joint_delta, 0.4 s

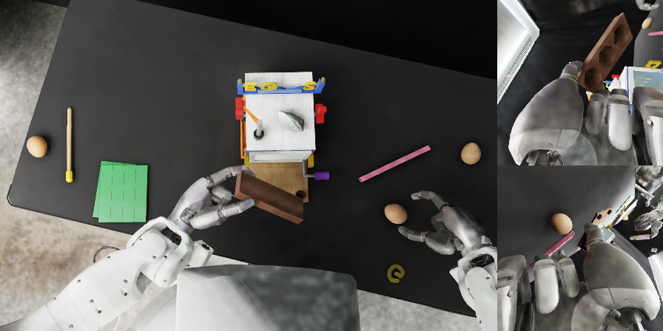R joints 12 -75 50 89 -85 -6 13, 358 -311 65, 2 61 -79, -96 24 16, 71, tips -57 -55 200, -55 -142 201, -24 -78 96, -5 -82 91, 16 -87 80. L joints -9 -36 57 112 -53 -13 14, 312 63 227, 32 -93 17, 78 16 -60, 52, tips -50 65 199, -50 128 200, -25 77 99, -5 79 94, 14 83 85. Camera 245 48 1012, 15 4 -99, 24 -97 0

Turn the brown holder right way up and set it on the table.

R500500500500500500500502t500500500i500500500 L601429406513724476415478t500500500i500500500
